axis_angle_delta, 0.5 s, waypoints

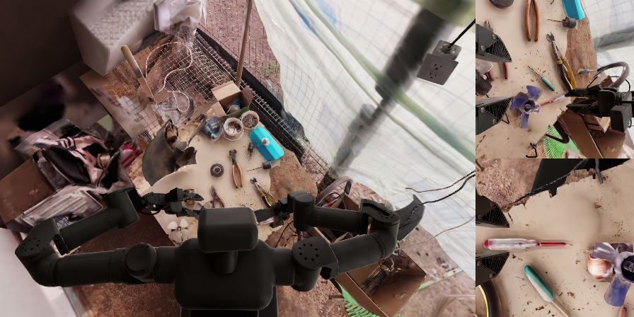R 230 -187 45, -8 18 -98, 94 33 -2, 33. L 249 120 189, 12 -76 -64, -99 -15 -1, 47. Camera -43 -29 1354, 40 0 -91, 3 -100 1

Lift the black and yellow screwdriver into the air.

right position: 13.3 -13.6 2.2; rotation: -0.94 0.33 -0.13 10.3; gripper: 3.6
left rotation: 0.07 0.85 0.53 0.1; gripper: 4.6
